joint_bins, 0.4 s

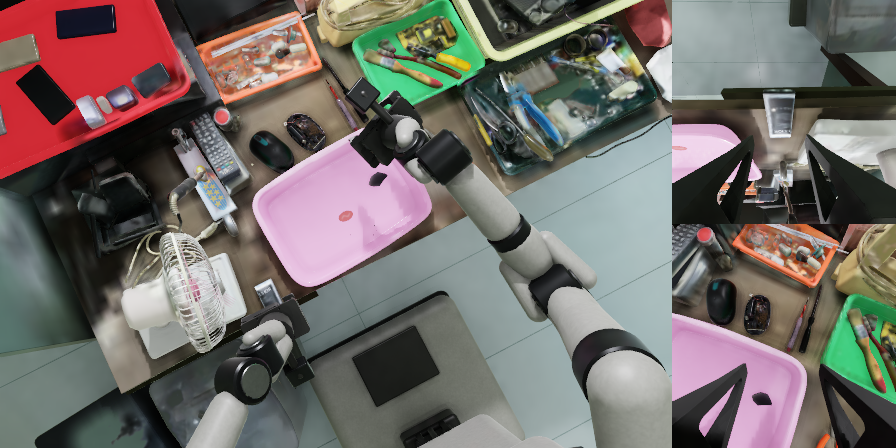R joints -15 14 -12 -109 4 78 -19, 570 -130 122, 54 23 -81, 41 -91 1, 76. L joints -39 70 -67 -125 -75 -26 -51, 350 176 61, 29 1 -96, 0 100 1, 54. Camera 320 58 1102, 12 -6 -99, -46 -89 0

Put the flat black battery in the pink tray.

128 137 129 124 141 127 131 221 128 127 128 129 127 128 129 155
